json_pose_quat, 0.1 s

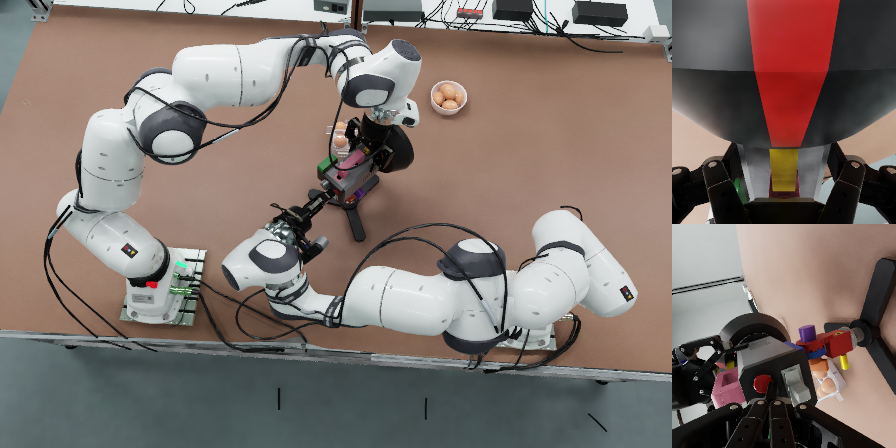R 183 45 233, 75 -57 -33, -8 42 -90, 0. L 286 -35 235, -21 19 -96, -66 -75 0, 75. Camera -302 10 1276, 36 1 -93, 6 -100 1
{"right": {"position": [0.183, 0.045, 0.233], "rotation": [0.329, -0.252, 0.777, -0.474], "gripper": 0.000}, "left": {"position": [0.286, -0.035, 0.235], "rotation": [0.050, -0.925, 0.352, 0.133], "gripper": 0.075}}

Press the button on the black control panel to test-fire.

{"right": {"position": [0.185, 0.035, 0.233], "rotation": [0.323, -0.262, 0.777, -0.472]}, "left": {"position": [0.284, -0.034, 0.213], "rotation": [0.050, -0.929, 0.342, 0.130], "gripper": 0.035}}
